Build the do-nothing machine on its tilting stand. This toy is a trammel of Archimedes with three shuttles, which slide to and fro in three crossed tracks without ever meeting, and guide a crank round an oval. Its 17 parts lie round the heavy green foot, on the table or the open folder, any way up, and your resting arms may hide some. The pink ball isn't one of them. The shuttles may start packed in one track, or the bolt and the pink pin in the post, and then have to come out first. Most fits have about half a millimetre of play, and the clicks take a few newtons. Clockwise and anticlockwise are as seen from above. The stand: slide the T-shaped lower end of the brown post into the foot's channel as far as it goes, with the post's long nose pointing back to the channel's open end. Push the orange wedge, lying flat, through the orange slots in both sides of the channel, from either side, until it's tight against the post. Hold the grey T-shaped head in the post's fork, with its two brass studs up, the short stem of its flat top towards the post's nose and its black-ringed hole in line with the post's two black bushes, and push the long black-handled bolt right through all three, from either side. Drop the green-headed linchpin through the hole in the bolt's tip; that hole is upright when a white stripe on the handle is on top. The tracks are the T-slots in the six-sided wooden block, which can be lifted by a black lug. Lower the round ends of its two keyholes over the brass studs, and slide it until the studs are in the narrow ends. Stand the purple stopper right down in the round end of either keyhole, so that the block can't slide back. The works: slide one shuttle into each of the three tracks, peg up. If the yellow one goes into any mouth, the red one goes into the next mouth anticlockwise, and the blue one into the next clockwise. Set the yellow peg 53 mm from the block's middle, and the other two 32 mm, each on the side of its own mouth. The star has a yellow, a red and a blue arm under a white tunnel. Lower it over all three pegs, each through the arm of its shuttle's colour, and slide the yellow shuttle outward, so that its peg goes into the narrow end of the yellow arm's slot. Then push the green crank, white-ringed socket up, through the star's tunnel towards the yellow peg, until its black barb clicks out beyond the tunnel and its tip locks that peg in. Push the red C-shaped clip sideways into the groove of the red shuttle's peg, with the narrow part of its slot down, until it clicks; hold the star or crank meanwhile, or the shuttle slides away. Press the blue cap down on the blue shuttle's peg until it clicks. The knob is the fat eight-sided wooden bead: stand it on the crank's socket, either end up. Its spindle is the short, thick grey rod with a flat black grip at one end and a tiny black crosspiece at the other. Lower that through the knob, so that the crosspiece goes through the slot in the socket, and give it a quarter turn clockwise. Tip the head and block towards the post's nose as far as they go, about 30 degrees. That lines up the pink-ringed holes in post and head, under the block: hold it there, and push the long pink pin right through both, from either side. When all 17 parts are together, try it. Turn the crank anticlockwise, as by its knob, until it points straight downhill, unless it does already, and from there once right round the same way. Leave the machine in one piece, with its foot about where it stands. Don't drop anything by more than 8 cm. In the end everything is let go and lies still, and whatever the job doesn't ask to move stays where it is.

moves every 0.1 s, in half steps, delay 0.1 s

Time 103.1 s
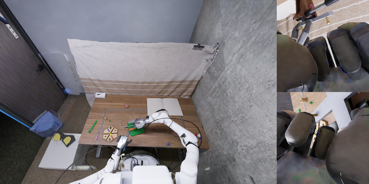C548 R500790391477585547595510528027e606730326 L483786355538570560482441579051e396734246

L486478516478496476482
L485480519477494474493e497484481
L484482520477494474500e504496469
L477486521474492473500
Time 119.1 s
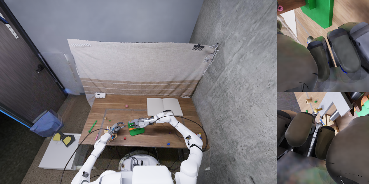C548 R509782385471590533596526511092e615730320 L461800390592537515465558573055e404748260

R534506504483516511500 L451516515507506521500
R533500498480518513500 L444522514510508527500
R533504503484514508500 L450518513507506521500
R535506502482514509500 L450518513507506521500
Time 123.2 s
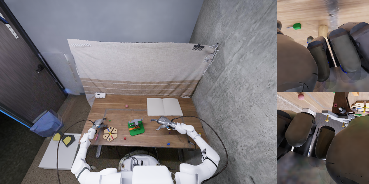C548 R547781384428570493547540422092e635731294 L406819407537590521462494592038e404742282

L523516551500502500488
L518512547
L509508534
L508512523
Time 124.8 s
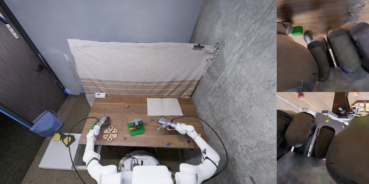C548 R547781384428569493547540422092e635731294 L414828419538590521463494593024e415746298

hold
hold
L501498497
L503498496500498500500
L498496496
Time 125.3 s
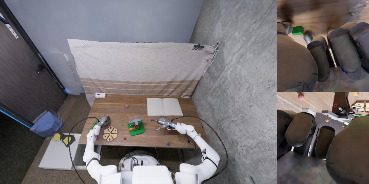C548 R547781384428569493547540422092e635731294 L414828419538590521463494593024e414746298

L495498496
L495498498
L493498499
L493498499
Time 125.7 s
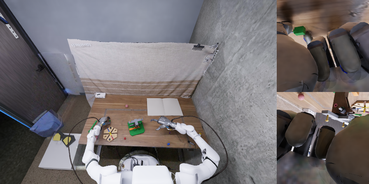C548 R547781384428569493547540422092e635731294 L414828418538590521462494592024e414747296

L496498500
hold
hold
L500500500500500500475
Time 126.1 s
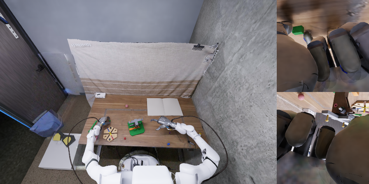C548 R547781384428569493547540422092e635731294 L414828418537590521462494592024e414747296

L500500500500500500475
hold
hold
hold
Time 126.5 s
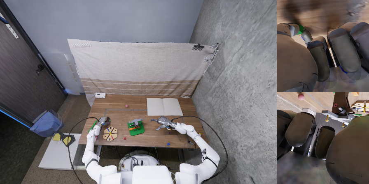C548 R547781384428569493547540422092e635731294 L414828418537590521462494592006e413746295

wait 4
L500476500
L500452500
L516438509506506506497
L533440514507512512497
L557444522509520518497
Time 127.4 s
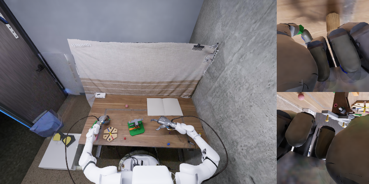C548 R547781384428569493547540422092e635731294 L416818419534592521465492593006e409744292

L567444528512526523497
L575446530513530525497
L577448529513530525497
L575450526513528525497
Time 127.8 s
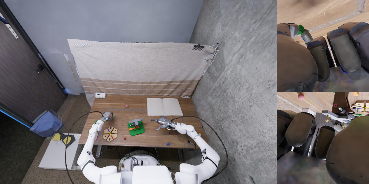C548 R547781384428569493547540422092e635731294 L429809424522595523486479597006e408742293

L576452523515528524497
L576452519516530526497
L575454517518530525497
L575454512517530523497
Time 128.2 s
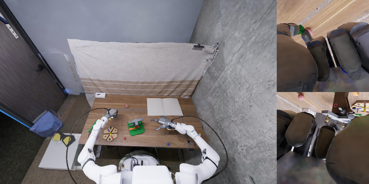C548 R547781384428569493547540422092e635731294 L443800428510595530510469594006e408739296

L573458509517528523497
L548472506509518513497
L548474501511518512497
L557472501515524519497
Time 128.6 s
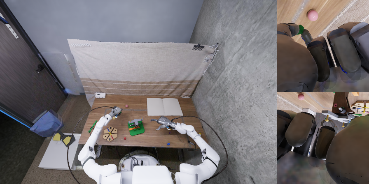C548 R547781384428569493547540422092e635731294 L452794429502593537528463589006e408737299

L575464496518530522497
L572460495518530522497
L574466490518530522497e497480515
L570468487518530522497
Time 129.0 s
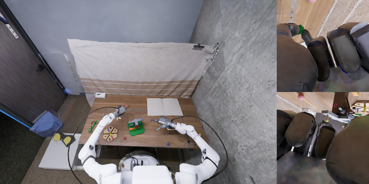C548 R547781384428569493547540422092e635731294 L466788428496587549551459576006e408735301

L566472483518530522497
L567472480518530520497
L565476477518532520497
L564478475518532522497
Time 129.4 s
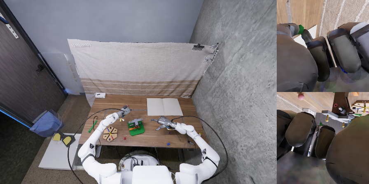C548 R547781384428569493547540422092e635731294 L478783425495579561571460558006e408733303

L561480470519530519497
L563482464519530519497
L558488460518532520497
L559488457517532518497
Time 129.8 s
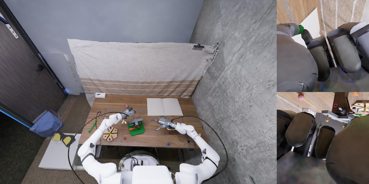C548 R547781384428569493547540422092e635731294 L489780419498570572587466536006e408731304

L554490457518532517497
L554494453518532517497
L551498448518532517497
L548500445518532517497
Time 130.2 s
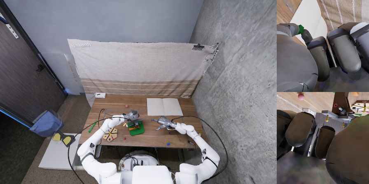C548 R547781384428569493547540422092e635731294 L499778410506559580596474512006e407730304

L530502463510520510497
L523504467506516508497
L522504468509518509497
L524504464509518509497
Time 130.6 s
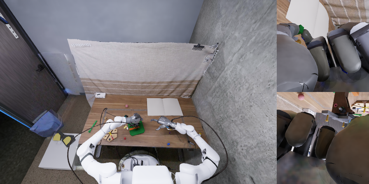C548 R547781384428569493547540422092e635731294 L504778403513554583598481496006e406730303

L520504474506514508497
L516504478506510506497
L513504482505508504497
L511506483504508503497
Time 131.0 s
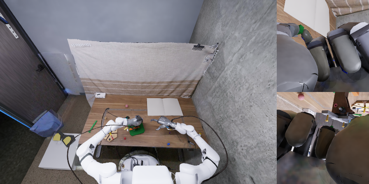C548 R547781384428569493547540422092e635731294 L507779399517551585598486488006e406729303

L509506484504508503497
L508506485504508503497
L509506484502508504497
L509506486502506504497
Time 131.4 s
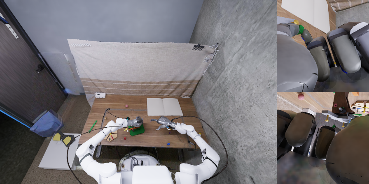C548 R547781384428569493547540422092e635731294 L509780396521549585598488483006e406729302

L505504493
L503502496
hold
hold
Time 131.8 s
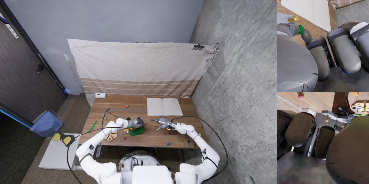C548 R547781384428569493547540422092e635731294 L509780396521549585598489482006e406730302

L501502497500490500497
L502502499501480502497
L505504493499472503497
L505504493499466503497
L509504491501466502497
